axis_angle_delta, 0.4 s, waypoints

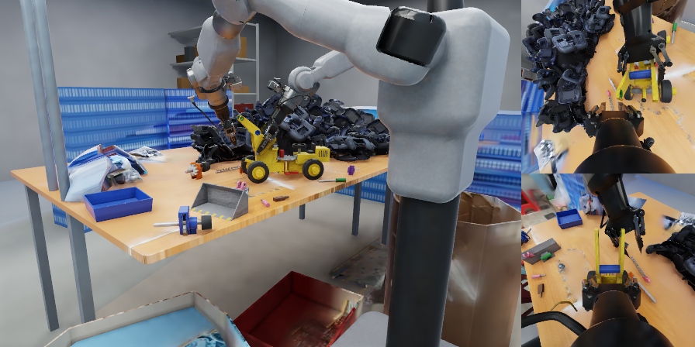R 568 11 100, 32 46 -83, 83 -56 1, 73. L 671 18 127, 22 -56 -80, -79 38 -48, 34. Camera -249 853 295, 67 -71 -23, -73 -68 0

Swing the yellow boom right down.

right position: -3.1 -4.0 8.2; rotation: 0.82 -0.56 0.05 5.2; gripper: 7.4
left position: -4.7 11.8 -3.0; rotation: 0.49 -0.36 0.80 25.2; gripper: 3.4
